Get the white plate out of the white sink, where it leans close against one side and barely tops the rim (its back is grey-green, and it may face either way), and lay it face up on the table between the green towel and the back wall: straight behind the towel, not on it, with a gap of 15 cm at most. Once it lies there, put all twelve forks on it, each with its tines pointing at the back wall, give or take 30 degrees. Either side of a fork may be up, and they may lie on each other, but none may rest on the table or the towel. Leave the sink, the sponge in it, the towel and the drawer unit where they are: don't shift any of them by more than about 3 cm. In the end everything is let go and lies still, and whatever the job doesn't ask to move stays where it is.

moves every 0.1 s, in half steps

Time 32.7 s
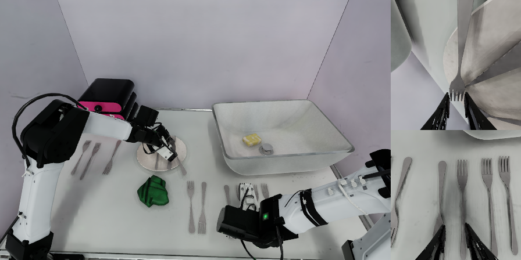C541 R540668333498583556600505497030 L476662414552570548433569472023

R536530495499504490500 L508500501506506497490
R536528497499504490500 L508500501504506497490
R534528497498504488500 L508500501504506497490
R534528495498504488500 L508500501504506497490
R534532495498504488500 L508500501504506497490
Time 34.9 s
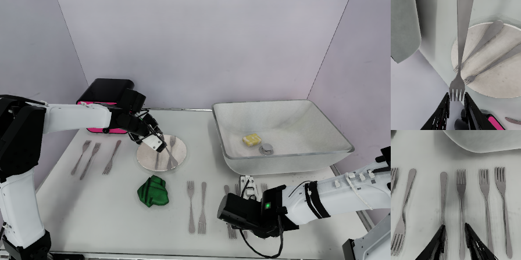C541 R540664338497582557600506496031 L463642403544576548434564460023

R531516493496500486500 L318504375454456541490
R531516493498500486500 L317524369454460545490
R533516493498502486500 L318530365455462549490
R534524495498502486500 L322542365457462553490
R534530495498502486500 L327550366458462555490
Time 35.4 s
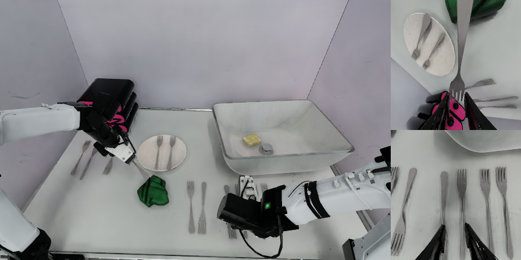C541 R540664338497582557600506497031 L432646383515593534434535433023

R534534495498502488500 L335574371458454559490
R534536495498502488500 L342590378461448562490
R534534495498502488500 L381594406471456553490
R532532495498502488500 L414590436482466541490
R532530495498502488500 L447570467490478528490
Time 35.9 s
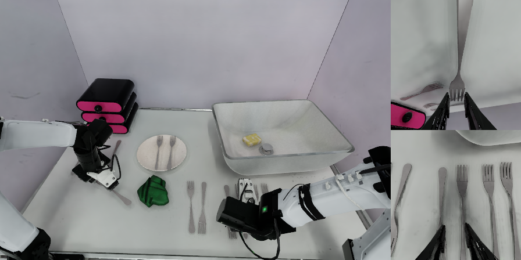C541 R540668338497582557600505497031 L412663365485598514445503416023

R532530495498502488500 L466552489499486518490
R534528495498502488500 L476522500502490512490
R534528495498502488500 L480506499503492510490
R535530493498502488500 L479500495499494510490
R535534493496502488500 L478500489498494510490
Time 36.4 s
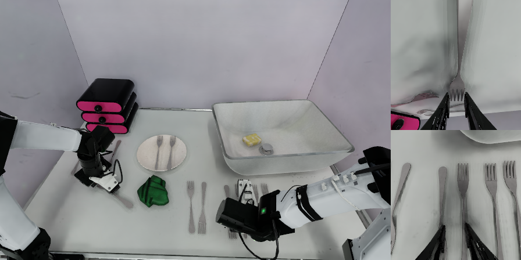C541 R539669338497582557600506497031 L411667366483597515448504415023

R535534493496500486500 L478500487496494511490
R537534490494500487500 L478500485496494511490
R539534488494500485500 L478500485496494511490
R540534486492502485500 L477500483496494511490
R540534486492502485500 L479500483496494511490
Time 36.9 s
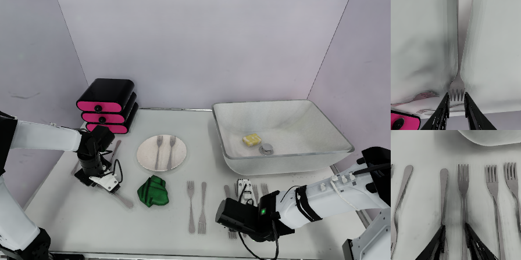C541 R539669339496581559600507497031 L411667366483597516448505415023

R540534486492502485500 L477500483496494511490
R540534486492502485500 L477500483494494511490
R540534486492502485500 L479500483494496511490
R540534486492502485500 L479500483494496511490
R540534486492502485500 L479500483494496511490
R540534486492502485500 L479500483494496511490
R540534486492502485500 L479500483494496511490
R540534486492502485500 L479500483494496511490
R540534486492502485500 L484500484495496509490
R540534486492502485500 L488500486495498505490
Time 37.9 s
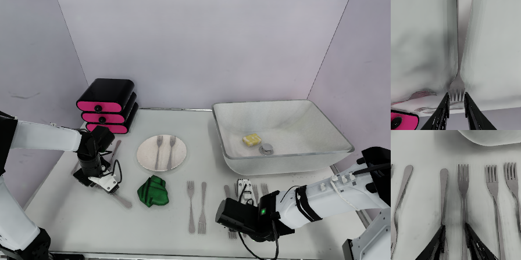C541 R539669339496581559600507497031 L410667366479596516449503414023

R540534486492502485500 L492502489
R540534486492502485500 L494502489
R540534486492502485500 L497502490
R540534486492502485500 L497502490
R540534486492502485500 L497502490
R540534486492502485500 L497502490
R540534486492502485500 L497502490
R540534486492502485500 L497502490
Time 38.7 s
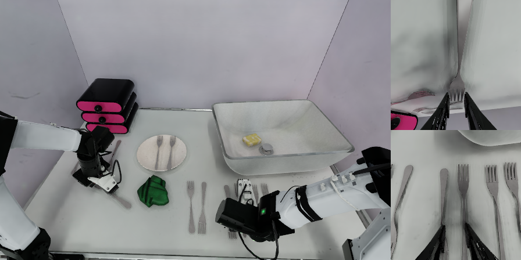C541 R539669339496581559600507497031 L409667365478597515449502414023

R540534486492502485500 L497500492
R540534486492502485500 L497500494
R540534486492502485500
R540534486492502485500
R540534486492502485500
R540504486492502485500 L500500498500500500518
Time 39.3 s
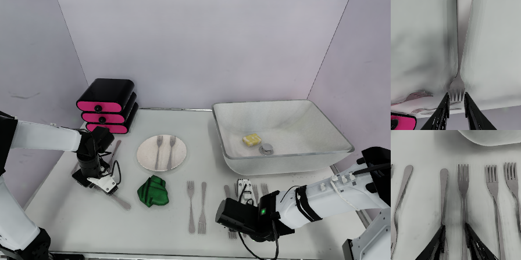C541 R539669339496581559600507497031 L409667364478597514449501414023

R540476486492502485500 L500500500500500500518
R544458485492502485500 L500478500502500500517
R543440488494502487500 L500454502
R545454491496502488500 L504440501506480499500
R555478490496502484500 L507428507514460496500
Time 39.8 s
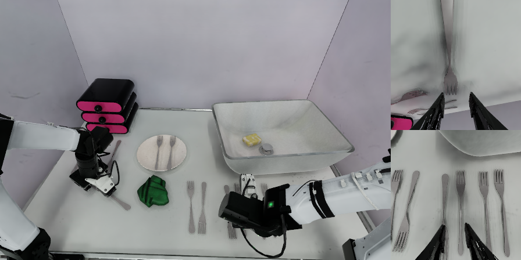C541 R540661338496582557600507497031 L408665362477597510453498412040

R559516489495502479500 L516430514523430493500
R559538489495502477500 L519438507527412490500
R555538490495502479500 L524448500529396488500
R549534491497502480500 L528452500530390485500
R538522494498502484500 L533454501532386485500
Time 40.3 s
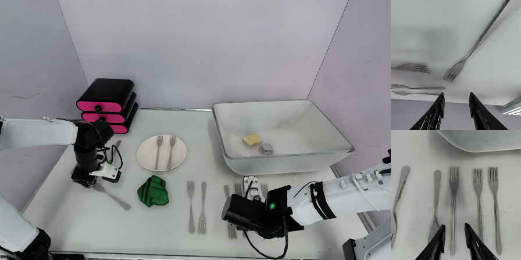C541 R544664337500583556600503497031 L410658360475596508504509400040

R534516495498502486500 L535456503534384485500
R534514495498502486500 L539460502534382485500
R534514495498502488500 L541462502534382485500
R534520495498502488500 L543466502536380483500
R534526495498502488500 L545470503536380483500
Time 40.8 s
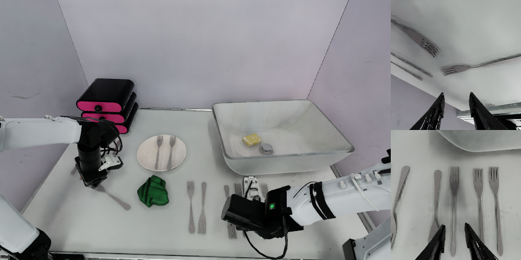C541 R544664337499583556600503497031 L415656357473596505564522427040

R536532495498502486500 L547474501536380481500
R536536495498502486500 L549474503536380481500
R534536495498502486500 L551478503536380481500
R534532495498502488500 L551480505538380480500
R532530497498502488500 L553484504538380480500
